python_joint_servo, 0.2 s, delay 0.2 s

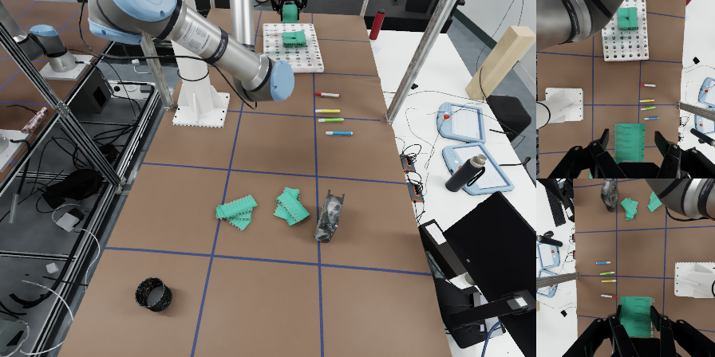R joints 44 -16 112 -144 115 148, 431 -28 502, 12 5 -99, -99 1 -12, 59. L joints -49 -161 -116 -34 -119 -147, 432 69 513, 11 -6 -99, 99 -1 11, 88. Camera 419 -1140 1004, -3 57 -82, 100 7 1
right.servo_j([0.769, -0.278, 1.949, -2.517, 2.003, 2.575])
right.gripper.move(0.059)
left.servo_j([-0.857, -2.818, -2.026, -0.595, -2.081, -2.567])
left.gripper.move(0.088)

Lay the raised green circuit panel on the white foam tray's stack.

right.servo_j([0.769, -0.273, 1.945, -2.515, 2.003, 2.573])
right.gripper.move(0.027)
left.servo_j([-0.856, -2.818, -2.027, -0.593, -2.081, -2.568])
left.gripper.move(0.087)
